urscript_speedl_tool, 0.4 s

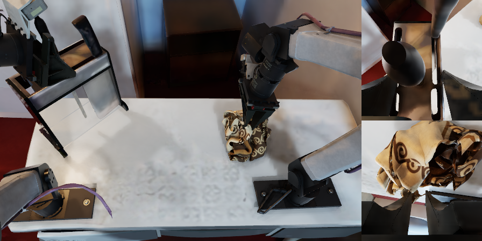R 195 556 377, -17 98 -7, 98 18 3, 21. L -251 392 416, 60 47 65, 74 -2 -67, 72. Camera 653, 2 82 57, 100 -3 0

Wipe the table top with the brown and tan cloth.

speedl(in_tool([0.145, -0.002, 0.001, 0.01, -0.01, -0.01]), a=5) # right
rq_move(255) # right
speedl(in_tool([0.000, 0.000, 0.000, 0.00, 0.00, 0.00]), a=5) # left
rq_move(84) # left
